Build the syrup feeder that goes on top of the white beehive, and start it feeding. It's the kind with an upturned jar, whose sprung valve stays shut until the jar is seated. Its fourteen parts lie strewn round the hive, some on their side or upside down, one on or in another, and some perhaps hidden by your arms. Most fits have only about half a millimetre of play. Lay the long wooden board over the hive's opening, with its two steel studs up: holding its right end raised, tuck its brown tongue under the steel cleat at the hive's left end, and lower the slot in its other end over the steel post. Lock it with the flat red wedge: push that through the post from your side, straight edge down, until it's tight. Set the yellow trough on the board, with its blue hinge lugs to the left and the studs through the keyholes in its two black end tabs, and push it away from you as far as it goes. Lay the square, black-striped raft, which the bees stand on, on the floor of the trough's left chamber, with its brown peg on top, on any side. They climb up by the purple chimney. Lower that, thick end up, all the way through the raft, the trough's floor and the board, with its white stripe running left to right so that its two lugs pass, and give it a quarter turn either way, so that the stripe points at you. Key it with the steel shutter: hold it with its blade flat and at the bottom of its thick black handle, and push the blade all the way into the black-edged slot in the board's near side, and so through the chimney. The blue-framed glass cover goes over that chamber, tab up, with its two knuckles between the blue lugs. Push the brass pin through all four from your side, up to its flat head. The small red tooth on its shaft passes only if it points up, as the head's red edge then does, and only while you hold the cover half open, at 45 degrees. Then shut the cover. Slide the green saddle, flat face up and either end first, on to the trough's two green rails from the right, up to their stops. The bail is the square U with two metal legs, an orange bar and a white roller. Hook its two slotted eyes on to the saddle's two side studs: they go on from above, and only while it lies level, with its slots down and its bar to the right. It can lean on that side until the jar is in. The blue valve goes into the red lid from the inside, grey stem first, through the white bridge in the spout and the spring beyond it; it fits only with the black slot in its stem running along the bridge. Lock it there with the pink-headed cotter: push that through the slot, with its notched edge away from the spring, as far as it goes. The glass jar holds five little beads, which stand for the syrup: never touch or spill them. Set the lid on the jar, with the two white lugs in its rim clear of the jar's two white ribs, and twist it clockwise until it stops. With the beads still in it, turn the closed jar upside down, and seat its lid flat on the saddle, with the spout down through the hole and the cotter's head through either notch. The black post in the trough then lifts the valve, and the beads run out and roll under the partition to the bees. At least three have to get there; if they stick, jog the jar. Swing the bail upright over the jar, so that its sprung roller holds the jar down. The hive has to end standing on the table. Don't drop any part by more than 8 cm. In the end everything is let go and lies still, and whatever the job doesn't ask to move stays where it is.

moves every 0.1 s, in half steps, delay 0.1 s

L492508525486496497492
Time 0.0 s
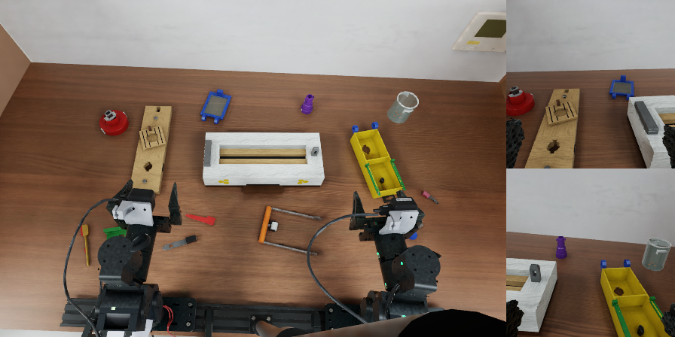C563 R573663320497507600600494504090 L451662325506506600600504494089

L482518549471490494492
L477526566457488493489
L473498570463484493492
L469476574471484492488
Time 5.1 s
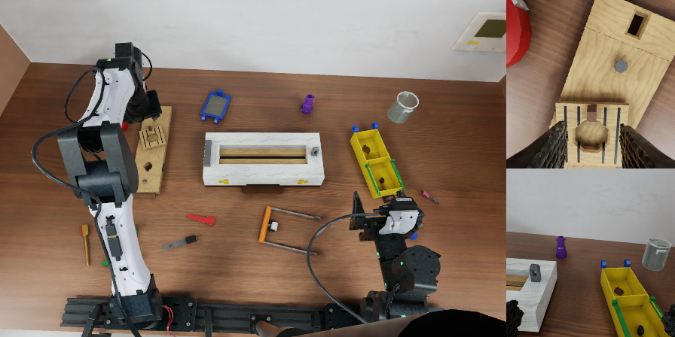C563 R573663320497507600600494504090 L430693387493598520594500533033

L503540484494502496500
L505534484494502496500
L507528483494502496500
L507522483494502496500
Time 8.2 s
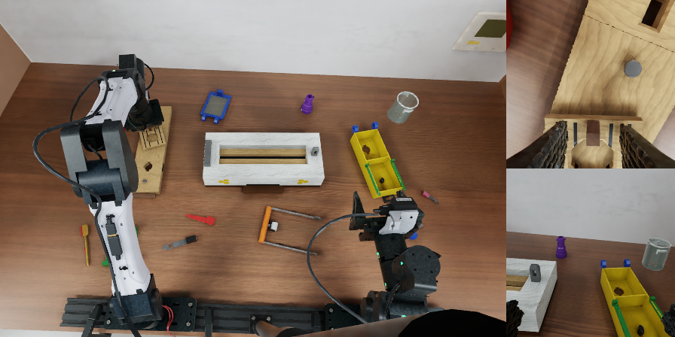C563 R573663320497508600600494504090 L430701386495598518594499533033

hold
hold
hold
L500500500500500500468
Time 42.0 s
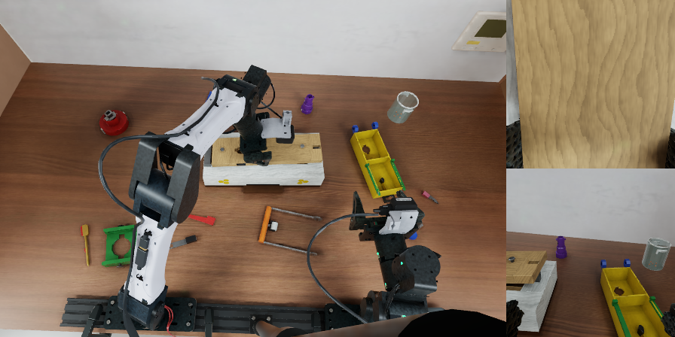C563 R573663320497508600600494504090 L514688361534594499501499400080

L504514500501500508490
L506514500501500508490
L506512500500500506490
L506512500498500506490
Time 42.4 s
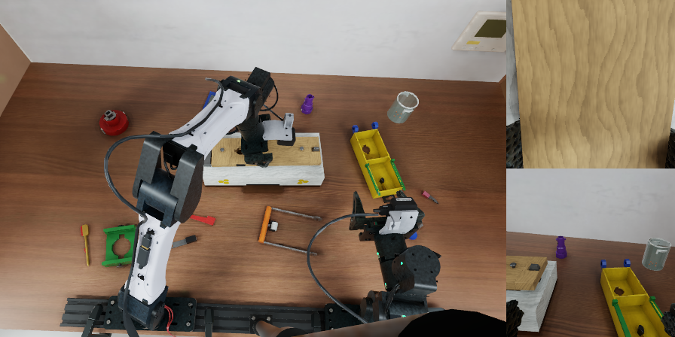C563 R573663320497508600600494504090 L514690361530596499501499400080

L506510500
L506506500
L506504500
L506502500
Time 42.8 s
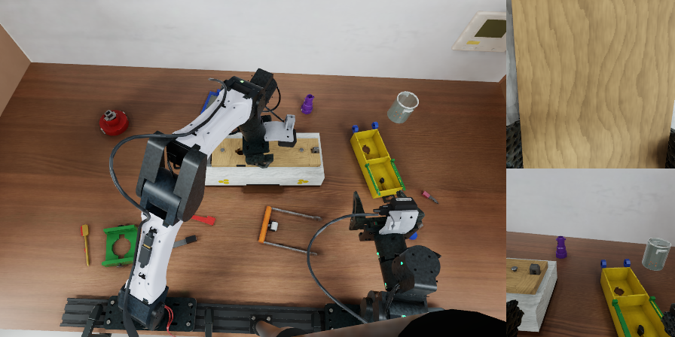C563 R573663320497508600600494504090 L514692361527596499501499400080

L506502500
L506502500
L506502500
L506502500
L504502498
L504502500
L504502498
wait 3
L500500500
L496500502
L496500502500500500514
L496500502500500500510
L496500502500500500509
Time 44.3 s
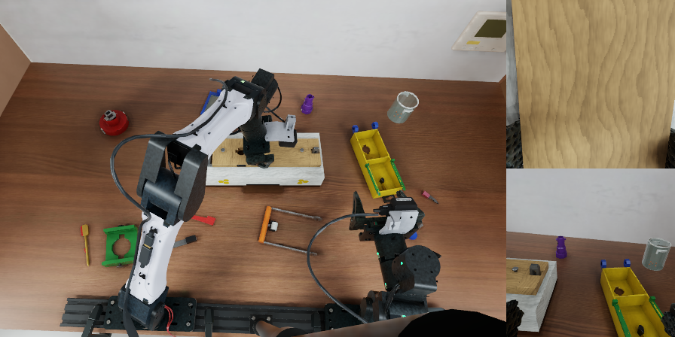C563 R573663320497508600600494504090 L514692361527596499501499400084

L494502498
L494502498
L494502498
L492494499
L490486499
L488478501
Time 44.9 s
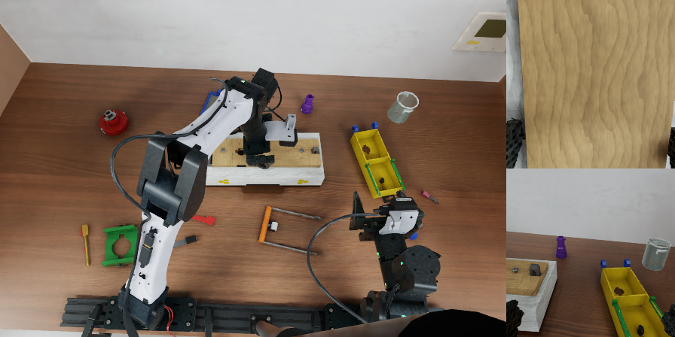C563 R573663320497508600600494504090 L514691361527596499501499400089

L490474501
L482460499
L474444498
L453452485506506504489
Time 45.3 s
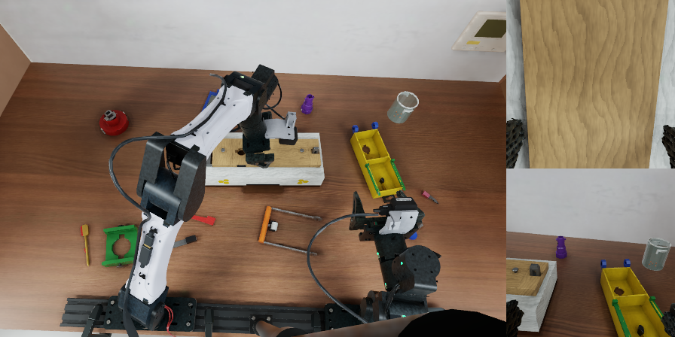C563 R573663320497508600600494504090 L513688360526597497501497400089

L438462472511510507489
L422470452511514511494
L437478462511512511500
L435490461509512513488
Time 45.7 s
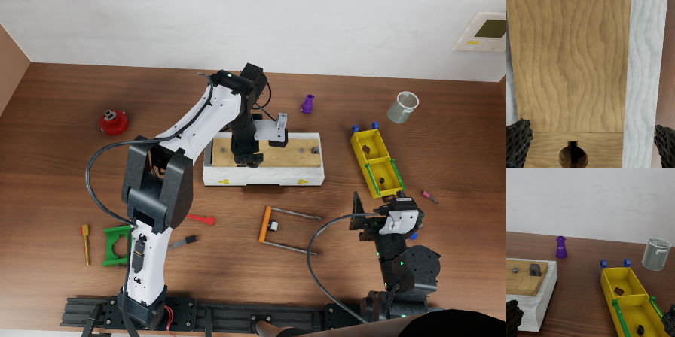C563 R573663320497508600600494504090 L506683356524597498498498400078

L428502451507514516488
L415506438505514518494
L435498457507512514500
L437498454507512514487
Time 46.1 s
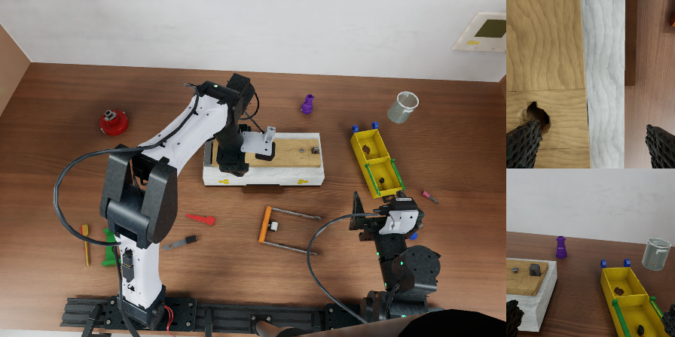C563 R573663320497508600600494504090 L498685349520598498494499400067

L434508447507514516487
L421514432505514518494
L436506452505512514500
L438508450505512514488
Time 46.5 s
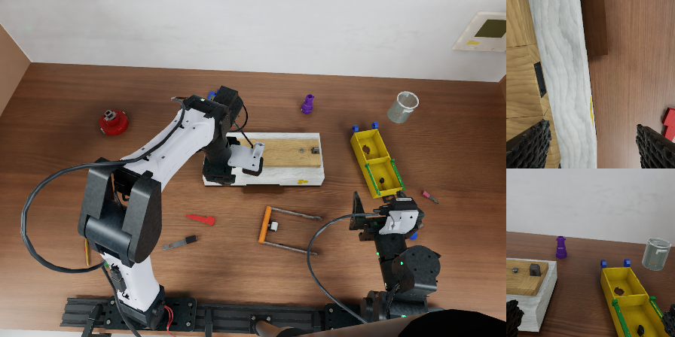C563 R573663320497508600600494504090 L489686341514599499488501401054

L436516443503512514488
L427522427501514518494
L442514448503510514500
L444516450503512514500
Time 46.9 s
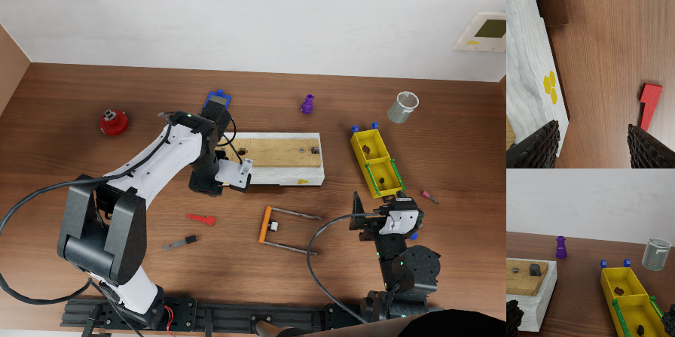C563 R573663320497508600600494504090 L482688333510600499483500401043

L444520448503512514500
L442524440501512514500
L448520448503510514500
L457516459503508512500
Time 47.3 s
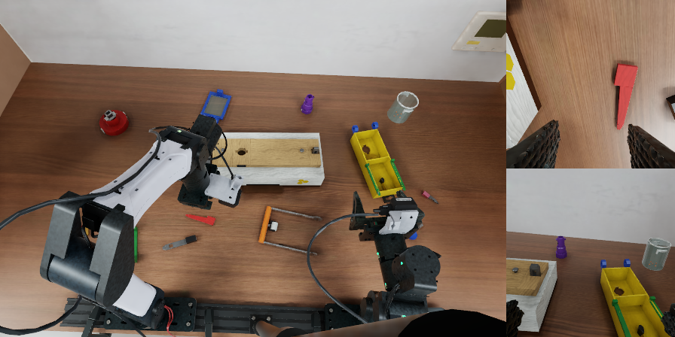C563 R573663320497508600600494504090 L476691326506600499478500402043

L464520471501506510500
L470524478501504508500
L474528478501504508500
L476526476499504508500
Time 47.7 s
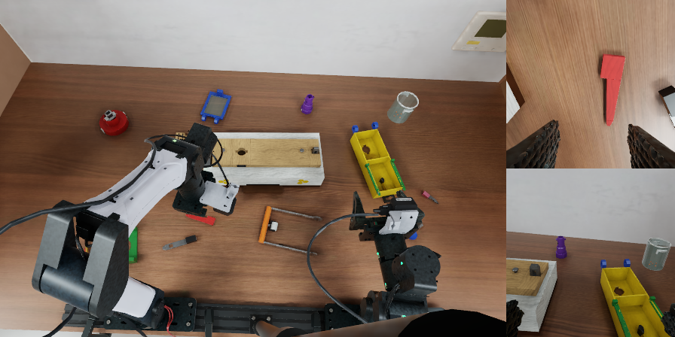C563 R573663320497508600600494504090 L473693323504600500476501403043

L476524478499504508500
L476522480499502508500
L476524480499502508500
L476522480499502508500
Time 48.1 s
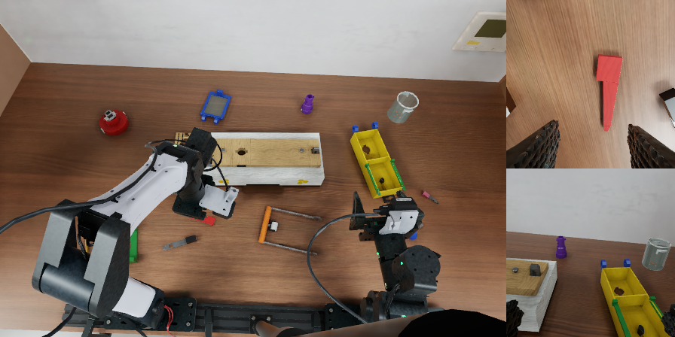C563 R573663320497508600600494504090 L473696323504600500476501403043

L478518480498502506500
L478514480498502506500
L481512481498502506500
L481510481498502506500
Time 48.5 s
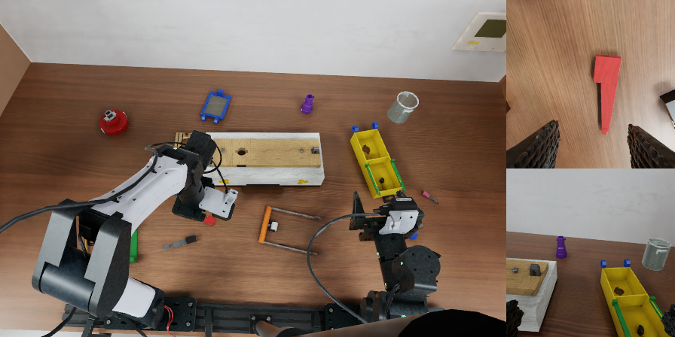C563 R573663320497508600600494504090 L472697322503600501475501403043

L481508483498502506500
L481508483498502506500
L485504487
L489502493
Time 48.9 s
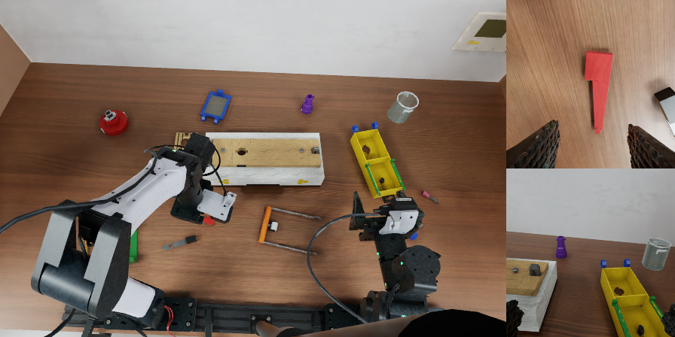C563 R573663320497508600600494504090 L471698321502600500475500403043

L494500496
hold
hold
hold
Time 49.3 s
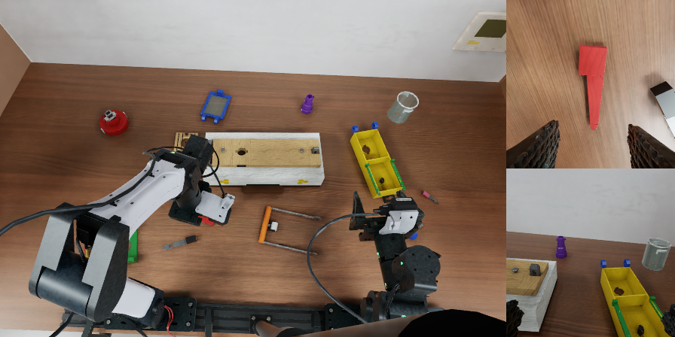C563 R573663320497508600600494504090 L470698320500600500474500403043

hold
L502508500
L502516500
L502522500
L502526498
L502530496
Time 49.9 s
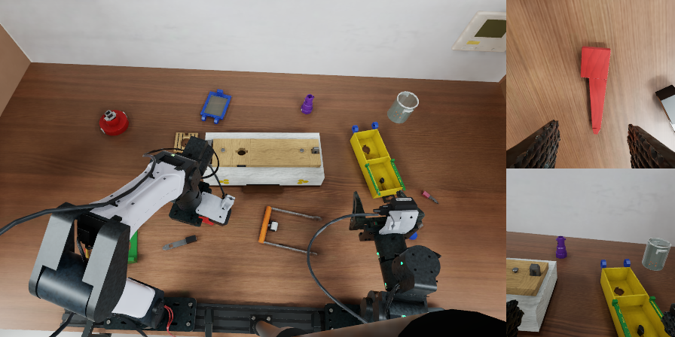C563 R573663320497508600600494504090 L470700320501600502474502403043

L502534496
L502528494494500502500
L501526492494500502500
L502526494
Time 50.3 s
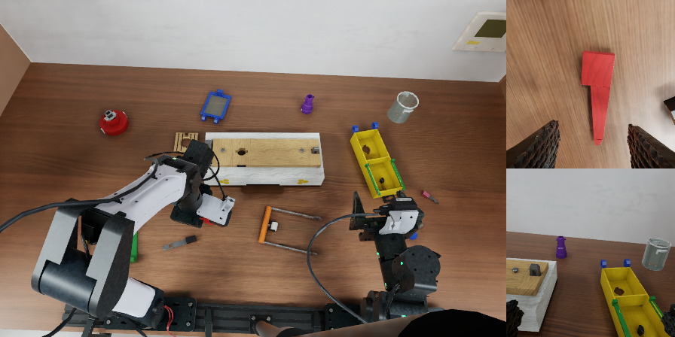C563 R573663320497508600600494504090 L470703321501600503474503403043

L502528494
L501530492494500502500
L502528494494500502500
L502528494494500502500
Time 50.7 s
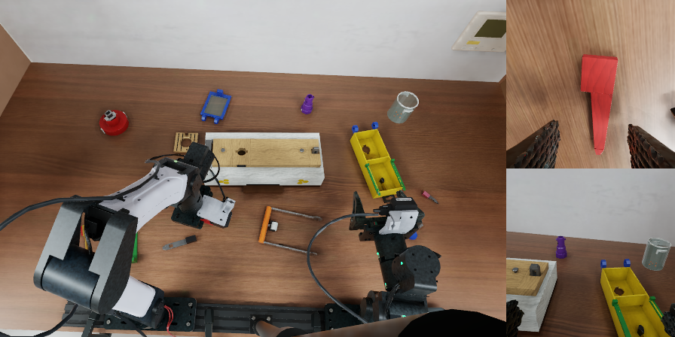C563 R573663320497508600600494504090 L470705321501600503474503403043

L502522494494500500500
L501518492494500500500
L501514492494500500500
L502512494494500500500
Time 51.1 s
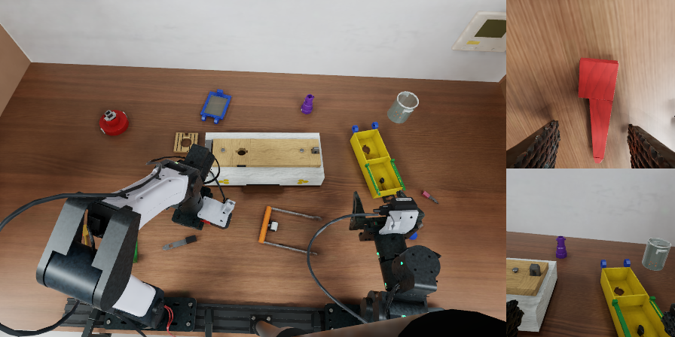C563 R573663320497508600600494504090 L470707321501600503474503403043

L502512494494500500500
L502512494494500500500
L504510496
L504504498
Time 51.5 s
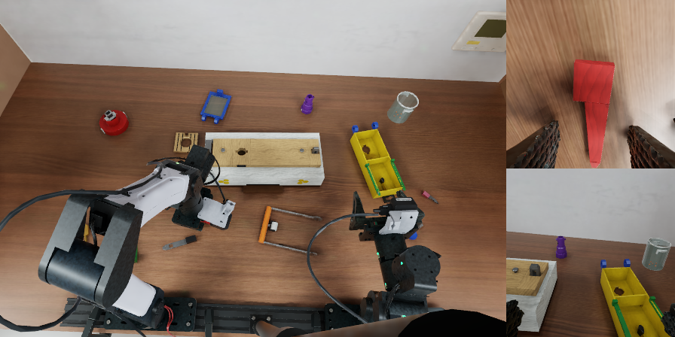C563 R573663320497508600600494504090 L470708320501600502474502403043

L504502500
hold
hold
hold
L502500500500500500460
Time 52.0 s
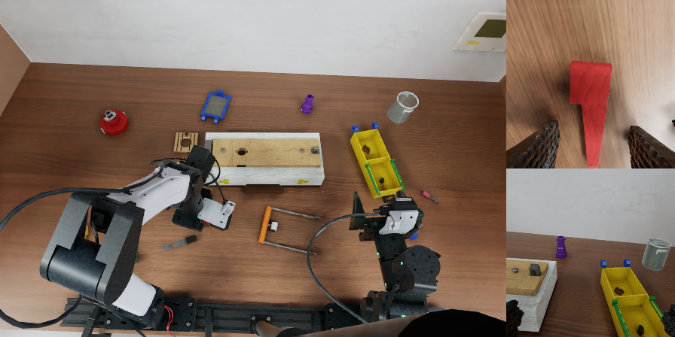C563 R573663320497508600600494504090 L470709320500600501474501403043

L502500500500500500460
L500500498498500500482
L500500498498498500491
L500500498498498500491
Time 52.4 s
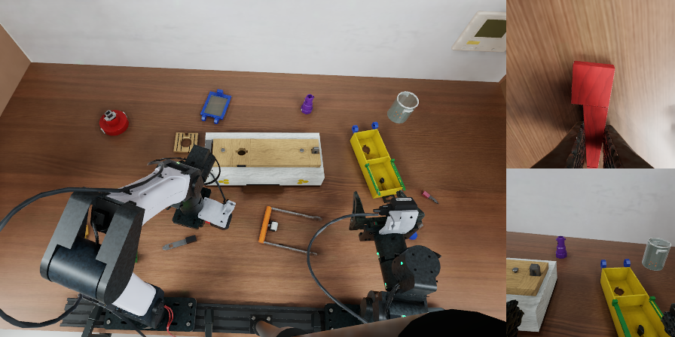C563 R573663320497508600600494504090 L470709320501600501474501403011

L500500500500500500491
L500476500
L500454498
L503432508
L510414529514500495491
L512430533518498495491
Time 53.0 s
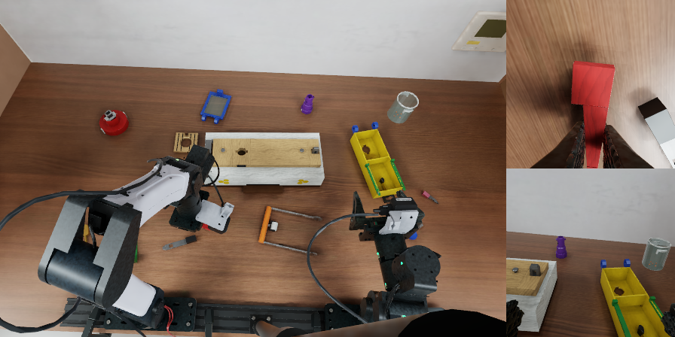C563 R573663320497508600600494504090 L469704316498600494474494404011

L510454529516498495491
L508472522512500497491
L507476520512500497491
L508476522512500497491
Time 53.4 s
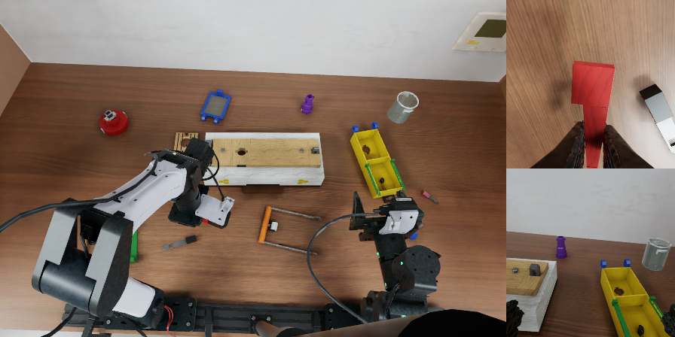C563 R573663320497508600600494504090 L469700318499600496475496403011

L507476520512500497491
L505478518510500497491
L503486510508500497491
L500494504
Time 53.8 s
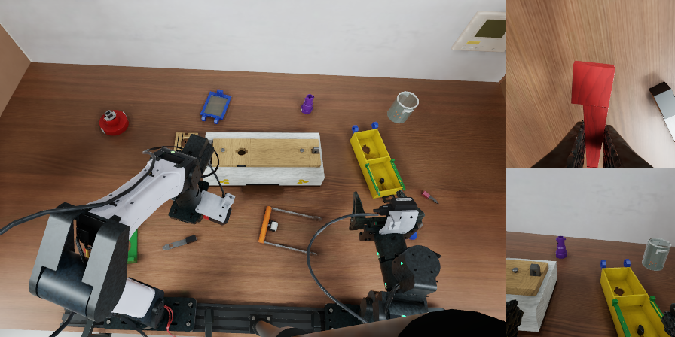C563 R573663320497508600600494504090 L470698320501600500475500403011

hold
hold
hold
R480504501484498501490 L520498505507510489491
R460506503468494502490 L541494511517518479491
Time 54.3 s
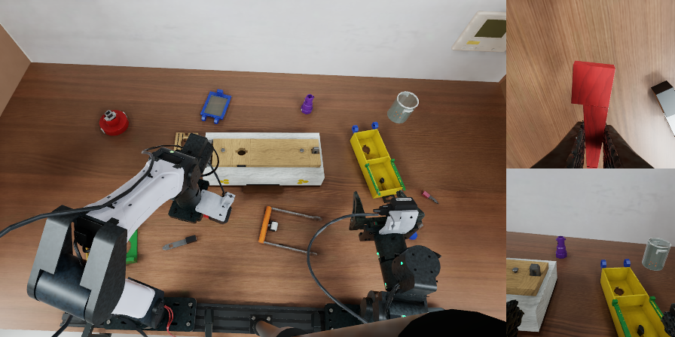C563 R572664320496509600600494504087 L470697321501600501475502403011

R450500506458496503486 L557492512522524470491
R456486507460502505490 L560498498520528468491
R462488507458506505486 L559506490516530467491
R464490507458508505490 L561506490516532467491
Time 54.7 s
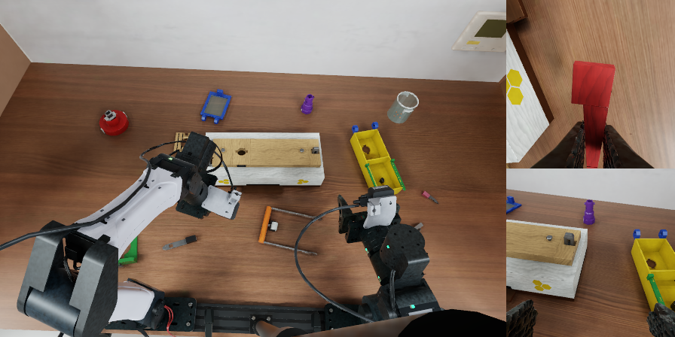C563 R562667320487532594599496515071 L478694326515598516469520407011

R461488509460506505486 L563504489516532467491
R455488509460506507490 L563504487516532467491
R451488510461504509486 L563504487516532467491
R447488510461502509490 L563504485516532467491
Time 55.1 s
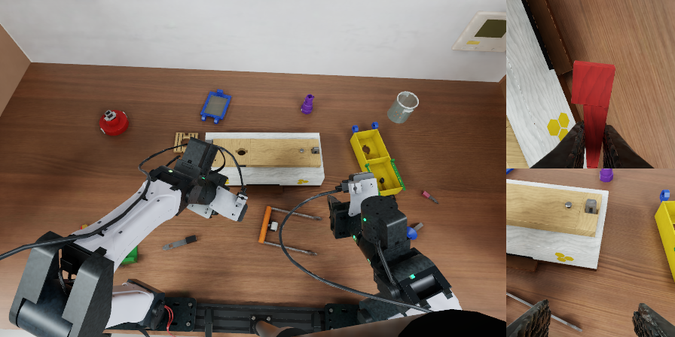C563 R553669320486561578598500518050 L489691329538588528462542418011

R443488510461500511487 L563506485518534467491
R436490509459498511491 L563506483518534467491
R432492505457496513500 L561506482516534469491
R428494503457494513500 L561510480514534469491
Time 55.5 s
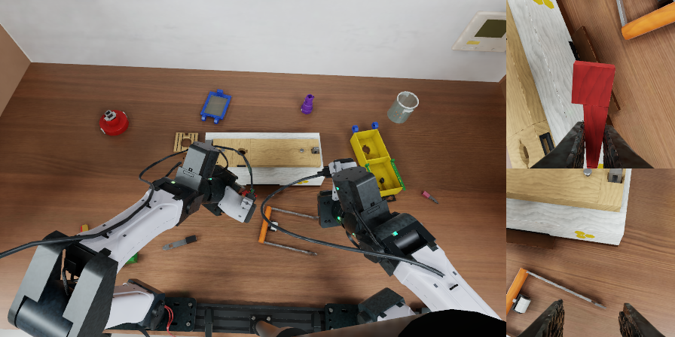C563 R546670321487580559598504517034 L500687333558573536461563433011

R437510515469496512500 L559518480512534471491
R447530522479498512500 L557524478510534473491
R467526514489498509500 L557524478510532473491
R478506508495498508500 L557524478510532471491
